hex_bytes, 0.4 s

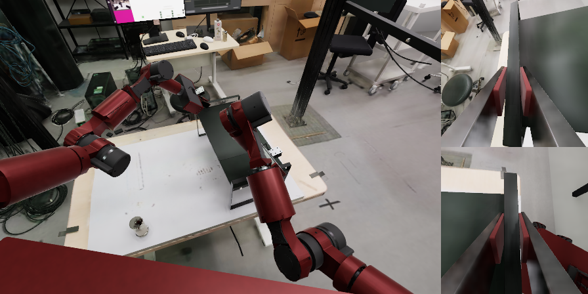R 178 561 406, 55 83 11, 35 -11 -93, 15. L -63 558 764, 61 69 39, 35 21 -91, 15. Base. Head 8 48. Camera 737, 0 74 67, 100 0 0

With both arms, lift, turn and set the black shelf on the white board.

7FC7EC7E78177FF82E90B8608087F67F782381791F800800803800800
